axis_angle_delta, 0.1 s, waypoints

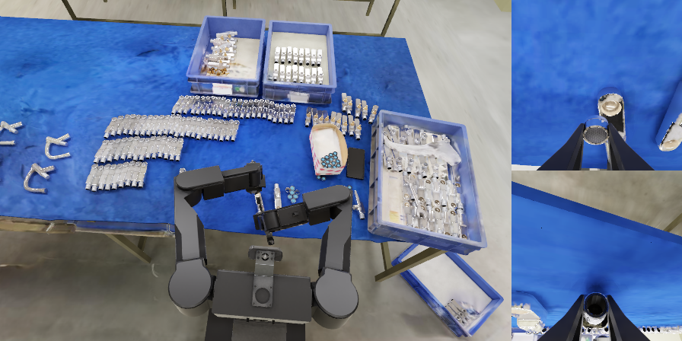R 368 9 18, 47 17 -86, -31 95 1, 22. L 477 56 53, -10 -3 -99, 11 -99 2, 22. Camera -111 19 1220, 52 3 -86, 7 -100 1

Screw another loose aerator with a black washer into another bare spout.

right position: -0.2 -0.1 0.0; rotation: -0.02 0.92 -0.38 0.4; gripper: 0.8
left position: -0.1 -0.6 0.0; rotation: -0.31 -0.02 -0.95 0.4; gripper: 1.2
